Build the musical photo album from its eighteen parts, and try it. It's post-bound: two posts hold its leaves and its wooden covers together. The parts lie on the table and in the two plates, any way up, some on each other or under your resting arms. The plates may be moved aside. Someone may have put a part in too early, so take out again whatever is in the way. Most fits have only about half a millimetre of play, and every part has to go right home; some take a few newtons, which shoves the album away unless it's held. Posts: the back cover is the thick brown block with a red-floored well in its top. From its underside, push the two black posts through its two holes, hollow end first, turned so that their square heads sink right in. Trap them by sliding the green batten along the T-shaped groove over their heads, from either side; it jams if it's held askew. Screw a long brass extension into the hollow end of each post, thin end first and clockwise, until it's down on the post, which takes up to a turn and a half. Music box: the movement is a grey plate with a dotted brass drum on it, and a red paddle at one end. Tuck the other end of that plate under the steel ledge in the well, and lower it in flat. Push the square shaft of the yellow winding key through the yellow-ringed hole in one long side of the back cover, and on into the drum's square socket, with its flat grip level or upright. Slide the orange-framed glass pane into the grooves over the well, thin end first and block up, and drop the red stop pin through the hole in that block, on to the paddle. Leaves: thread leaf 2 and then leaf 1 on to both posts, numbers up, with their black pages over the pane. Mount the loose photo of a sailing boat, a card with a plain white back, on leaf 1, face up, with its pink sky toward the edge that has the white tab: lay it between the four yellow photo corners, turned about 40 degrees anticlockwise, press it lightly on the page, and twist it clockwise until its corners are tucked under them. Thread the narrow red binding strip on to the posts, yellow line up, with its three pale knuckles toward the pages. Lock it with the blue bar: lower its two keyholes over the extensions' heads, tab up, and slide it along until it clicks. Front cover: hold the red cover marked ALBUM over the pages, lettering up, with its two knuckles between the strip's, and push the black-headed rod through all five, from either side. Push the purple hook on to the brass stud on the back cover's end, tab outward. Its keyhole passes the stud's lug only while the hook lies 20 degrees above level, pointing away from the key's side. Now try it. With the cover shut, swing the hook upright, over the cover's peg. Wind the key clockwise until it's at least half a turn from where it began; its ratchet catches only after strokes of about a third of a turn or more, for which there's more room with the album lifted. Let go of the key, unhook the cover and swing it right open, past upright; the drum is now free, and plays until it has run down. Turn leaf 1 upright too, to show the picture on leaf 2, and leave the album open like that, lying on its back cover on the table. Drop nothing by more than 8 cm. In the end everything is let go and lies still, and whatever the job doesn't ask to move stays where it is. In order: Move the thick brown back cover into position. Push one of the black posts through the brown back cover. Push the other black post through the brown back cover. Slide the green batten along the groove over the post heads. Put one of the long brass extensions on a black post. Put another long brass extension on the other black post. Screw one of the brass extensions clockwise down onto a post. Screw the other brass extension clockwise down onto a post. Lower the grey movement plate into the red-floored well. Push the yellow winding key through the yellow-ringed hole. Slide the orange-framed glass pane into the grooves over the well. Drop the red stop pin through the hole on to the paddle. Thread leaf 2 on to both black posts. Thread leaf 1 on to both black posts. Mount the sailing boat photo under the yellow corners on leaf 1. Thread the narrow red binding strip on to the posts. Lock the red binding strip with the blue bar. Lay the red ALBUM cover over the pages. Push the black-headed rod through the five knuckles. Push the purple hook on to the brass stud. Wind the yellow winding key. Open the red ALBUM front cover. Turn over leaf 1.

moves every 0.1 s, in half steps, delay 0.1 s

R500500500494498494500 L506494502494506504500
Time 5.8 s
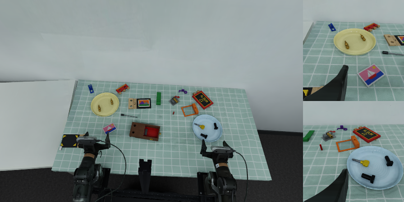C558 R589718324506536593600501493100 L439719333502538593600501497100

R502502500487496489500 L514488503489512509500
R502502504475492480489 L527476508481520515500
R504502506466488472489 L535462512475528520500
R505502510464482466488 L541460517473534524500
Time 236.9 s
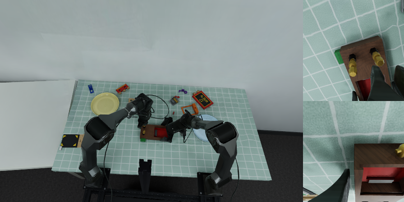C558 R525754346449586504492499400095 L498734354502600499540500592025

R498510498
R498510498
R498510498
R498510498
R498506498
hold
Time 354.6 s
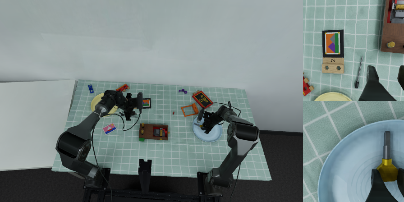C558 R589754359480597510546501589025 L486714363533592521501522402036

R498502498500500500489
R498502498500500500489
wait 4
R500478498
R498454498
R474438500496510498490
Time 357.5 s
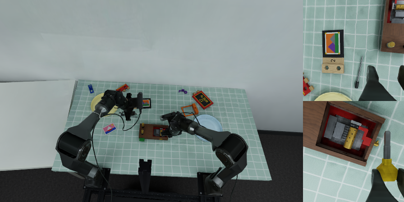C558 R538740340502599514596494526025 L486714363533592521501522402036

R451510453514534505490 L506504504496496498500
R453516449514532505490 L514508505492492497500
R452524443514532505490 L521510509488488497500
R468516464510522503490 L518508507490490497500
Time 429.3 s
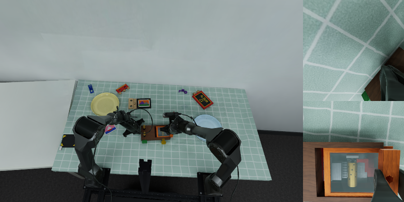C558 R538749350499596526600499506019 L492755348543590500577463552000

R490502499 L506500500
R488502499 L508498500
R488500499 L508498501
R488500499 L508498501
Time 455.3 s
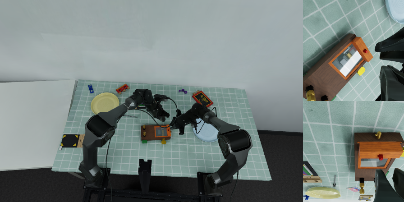C558 R536736348450586496506499400016 L526722353548586484571451449000

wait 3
R513500487 L489506519506506498514
R527500476 L480512535512514497508
R532504470 L467522556518522497515
R528506470 L462526564520526497510
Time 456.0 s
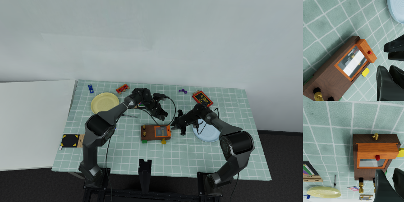C558 R539735347450586497504500400016 L523723357548587486569453445011

R522506475 L464526560520526497506
R517506479 L462524561520526497513
R513506481 L458526561522528497513
R509506483 L457524557520526497507
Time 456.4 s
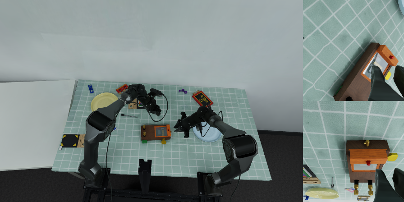C558 R543735344450587497505500400016 L516727367548587489560459431027

R507504486 L453526557522528497513
R507504486 L451526557522528497513
R505504488 L453526553520528497507
R503506488 L451526553520528497514
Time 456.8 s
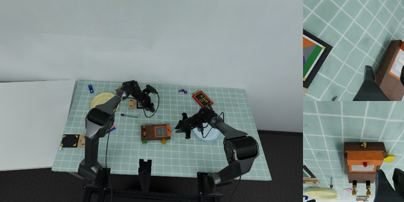C558 R544735342450587498505500400016 L508732377547588492549467419043

R501506490 L447526551520528497513
R501504490 L449524547520526497506
R501504492 L445526548520526497513
R501504492 L443526546520528497513
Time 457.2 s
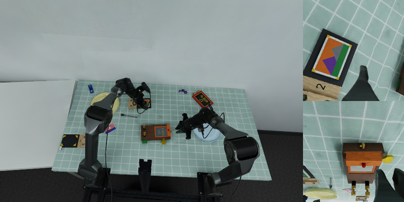C558 R545735342450587497505500400016 L498736386547588495537476410059

R500504492 L445526544520528497507
R500506492 L440526542520528497512
R500506492 L442526538520526497512
R500506492 L448522533518524497506
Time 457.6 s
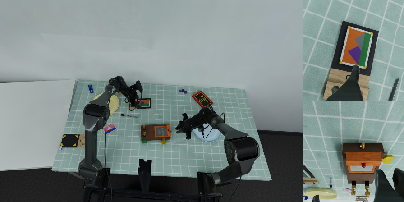C558 R545735342450587497505500400016 L487741393546589498523486404076

R500504492 L456518527514520497507
R500504492 L465514522512518497507
R500504494 L473512516510514495500
R500502496 L487508509506510496500
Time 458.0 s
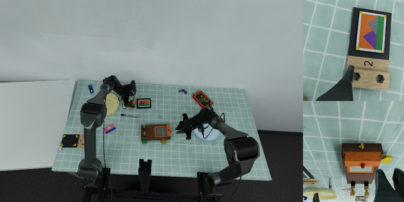C558 R545735341450587497505500400016 L479745398546589501512494401085

R500502496 L490506507504508496500
R500502496 L492504506504506498500
R498502496 L490506507504508498500
R498502496 L494504504502506498500
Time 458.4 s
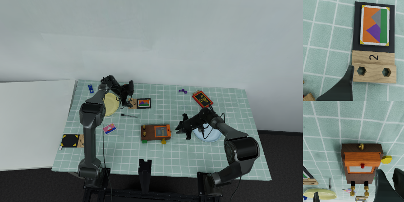C558 R545735341450587497505500400016 L476746400547588501508497400086

R498502496 L494504502502506498505
R498502496 L494504502502506498505
R498502496 L494504502504504498500
L494504502
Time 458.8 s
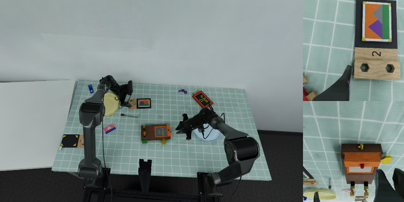C558 R545736341450587497505499400016 L475746400547588502506499400090

L496504502502504496500
L498504500
hold
L504502500
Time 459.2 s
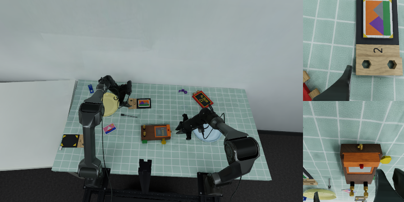C558 R545736341450587497505499400016 L473747401547588502504500400090

L506502500
L506502500
L506500500
L506498500
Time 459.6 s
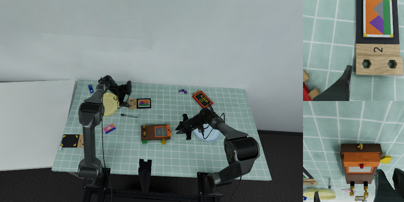C558 R545736341450587497505499400016 L473747401547588502504500400090

L506498500
L504500498
hold
hold
hold
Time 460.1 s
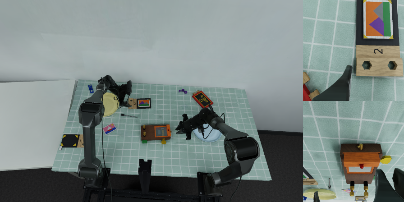C558 R545736341450587497505499400016 L474747401548588502504500400090

L510514497
L516526497
L518530495
L520530497
L522528497
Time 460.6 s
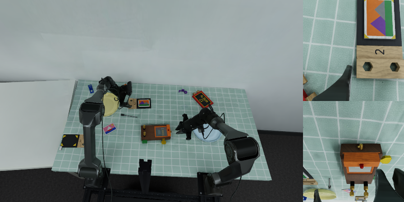C558 R545736341450587497505499400016 L474749401549587502504500400090

L520524497
L516518497
L514518497
L514520497
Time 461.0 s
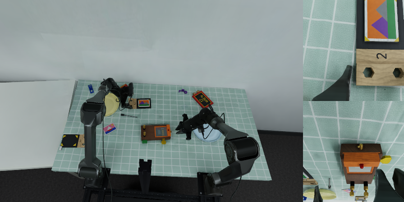C558 R545736341450587497505499400016 L476752401549587502504500400090

L514518497
L512516497
L512514497
L512512497
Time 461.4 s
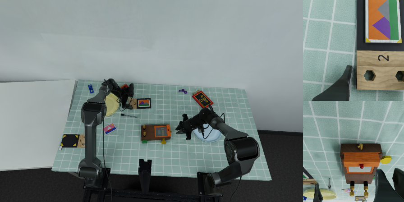C558 R545736341450587497505499400016 L477754401549587502504500400090

L512512497
L510510495
L510508495
L508508496
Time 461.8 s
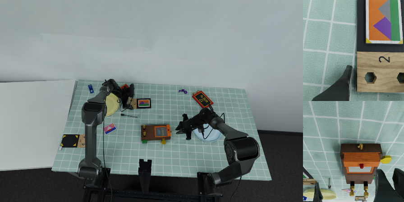C558 R545736341450587497505499400016 L477755401549587502504500400090

L508506498
L508506498
L508506498
L508506498
L508506496
L506506498
L504504498
hold
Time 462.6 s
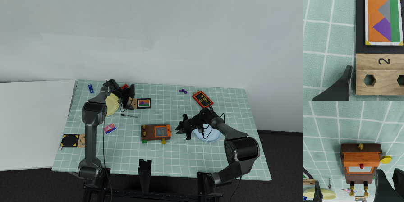C558 R545736341450587497505499400016 L478755401548587502504500400090

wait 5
L500500498500500502478
L500500500500500502478
L500500500500500502488
L500500500502500500489
